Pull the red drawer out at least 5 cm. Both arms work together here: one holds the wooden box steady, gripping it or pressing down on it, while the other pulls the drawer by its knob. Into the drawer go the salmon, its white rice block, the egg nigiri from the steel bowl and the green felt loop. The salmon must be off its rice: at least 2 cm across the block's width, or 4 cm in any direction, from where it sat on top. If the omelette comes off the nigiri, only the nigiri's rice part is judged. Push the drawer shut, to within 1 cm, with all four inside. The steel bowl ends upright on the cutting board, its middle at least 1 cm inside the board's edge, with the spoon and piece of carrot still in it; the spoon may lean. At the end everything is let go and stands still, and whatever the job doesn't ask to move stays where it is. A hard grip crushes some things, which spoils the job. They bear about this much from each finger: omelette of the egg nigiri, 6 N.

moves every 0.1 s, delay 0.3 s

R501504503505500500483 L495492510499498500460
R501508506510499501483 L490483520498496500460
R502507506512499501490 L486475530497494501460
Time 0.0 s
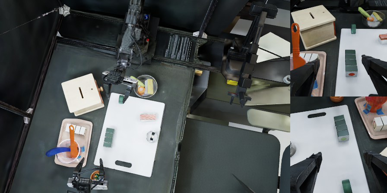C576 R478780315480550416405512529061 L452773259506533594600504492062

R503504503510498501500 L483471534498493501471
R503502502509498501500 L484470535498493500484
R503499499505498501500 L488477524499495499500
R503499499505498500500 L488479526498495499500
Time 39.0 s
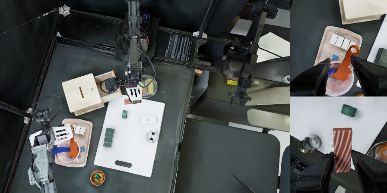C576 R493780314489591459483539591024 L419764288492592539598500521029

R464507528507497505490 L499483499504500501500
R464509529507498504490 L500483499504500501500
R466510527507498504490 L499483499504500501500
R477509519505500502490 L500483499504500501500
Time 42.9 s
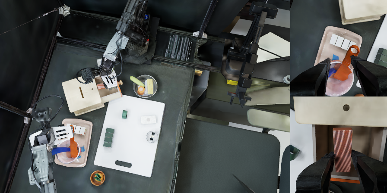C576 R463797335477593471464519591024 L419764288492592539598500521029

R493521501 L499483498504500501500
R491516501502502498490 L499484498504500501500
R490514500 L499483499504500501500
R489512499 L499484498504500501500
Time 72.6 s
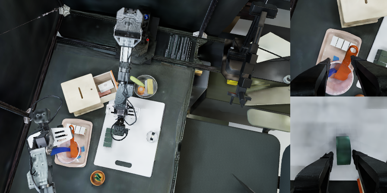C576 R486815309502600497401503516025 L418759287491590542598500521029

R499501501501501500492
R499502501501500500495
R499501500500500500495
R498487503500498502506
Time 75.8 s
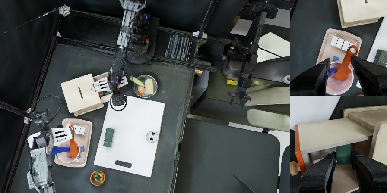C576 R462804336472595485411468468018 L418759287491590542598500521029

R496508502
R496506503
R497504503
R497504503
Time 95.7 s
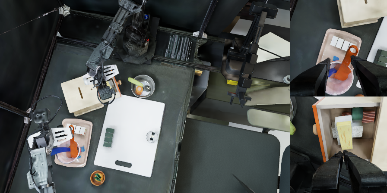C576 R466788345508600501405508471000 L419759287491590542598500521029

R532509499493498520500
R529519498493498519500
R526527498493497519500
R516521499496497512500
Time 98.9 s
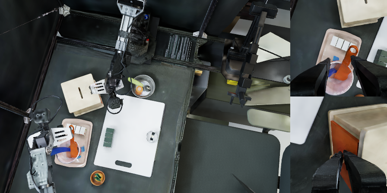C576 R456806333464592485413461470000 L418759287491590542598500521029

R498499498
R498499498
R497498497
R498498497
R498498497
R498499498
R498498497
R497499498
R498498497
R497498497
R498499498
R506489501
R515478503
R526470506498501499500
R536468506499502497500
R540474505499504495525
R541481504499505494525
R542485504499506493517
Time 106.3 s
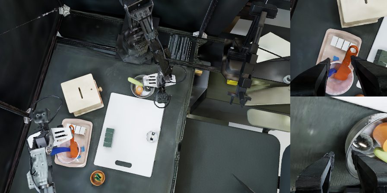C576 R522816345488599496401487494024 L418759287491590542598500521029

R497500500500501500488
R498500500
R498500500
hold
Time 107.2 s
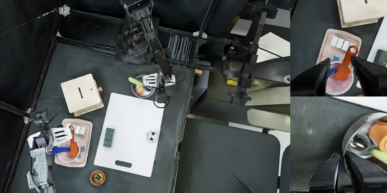C576 R522815345487599497401487494003 L418759287491590542598500521029

R489487459
R491494468
R491495467
R490496463
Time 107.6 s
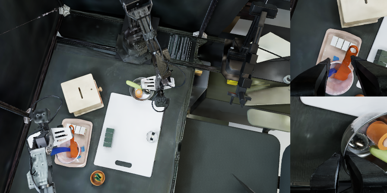C576 R519808338487599497401487494002 L418759287491590542598500521029

R492496468
R489497467
R490497465
R491496468
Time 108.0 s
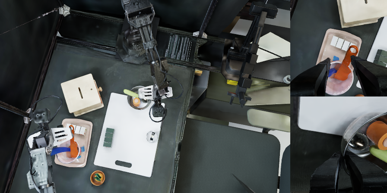C576 R517808328488599498401488495002 L418759287491590542598500521029

R491500474
R493503478
R494503481
R496504484
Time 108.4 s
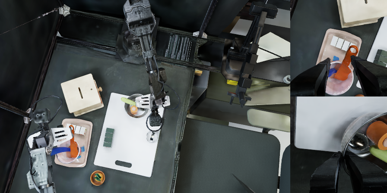C576 R514809318488599498401488495002 L418759287491590542598500521029

R496504487
R496504489
R496504491
R496504491
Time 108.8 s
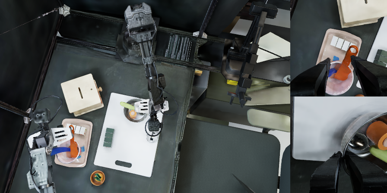C576 R513812314488599498401488495002 L418759287491590542598500521029

R495505493
R495507494
R495505496
R494504496
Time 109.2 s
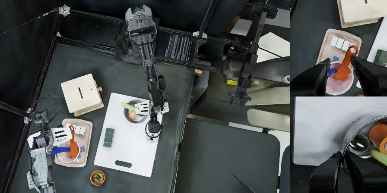C576 R513814313488599497401488495003 L418759287491590542598500521029

R494504496
R494504496
R495503496
R494503496
R494504496
R494504496
R494504496
R494504496
R494504496
R494503496
R494503496
R494504497
R494504496
R494503495499501500525
R494504496499501500525
R494502497499501500518
R496498498
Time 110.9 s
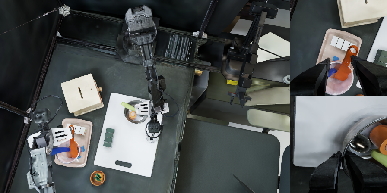C576 R513814312488599497401488495007 L418759287491590542598500521029

R497498499
R497498499
R496498500
R498487500
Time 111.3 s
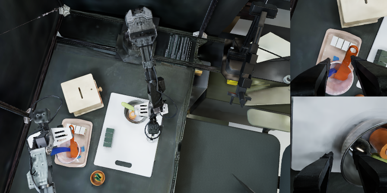C576 R513816312488599497401488495027 L418759287491590542598500521029

R499476499
R502465500
R505457498
R508453503497500499500
R511453509497499499500
R516453519497499499500
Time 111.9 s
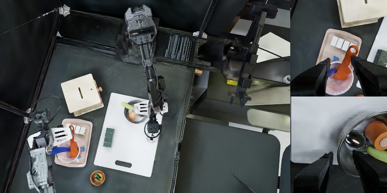C576 R512811313487599499401487496027 L418759287491590542598500521029

R518453527497500499500
R520454532497500499500
R520456536
R513471525
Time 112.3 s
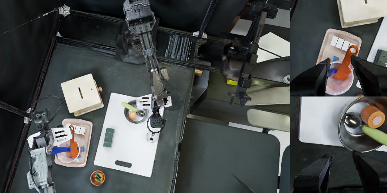C576 R516797318487599499401487496027 L418759287491590542598500521029

R505485512
R500494504
R498495501
R499495501
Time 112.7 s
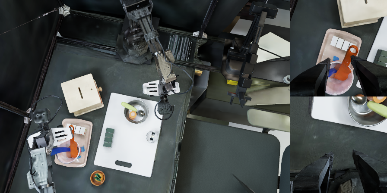C576 R522785328487599497401487495027 L418759287491590542598500521029

R499496500
R499496500
R499496500
R499496500
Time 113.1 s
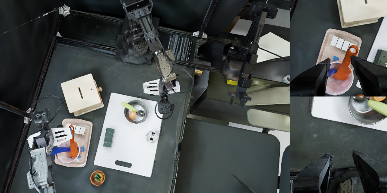C576 R522785328487599497401487495027 L418759287491590542598500521029

R499496500
R499496500
R499496500
R499496500
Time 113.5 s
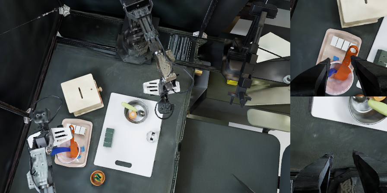C576 R522785328487599497401487495027 L418759287491590542598500521029

R499495499
R499495500
R499496500
R499496500
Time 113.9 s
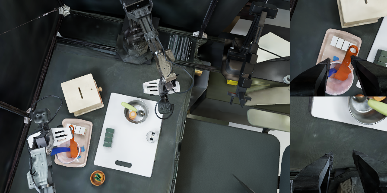C576 R522785328487599497401487495027 L418759287491590542598500521029

R498496500
R499496500
R499496500
R499495499
R499496500
R500496500
R499495499
done
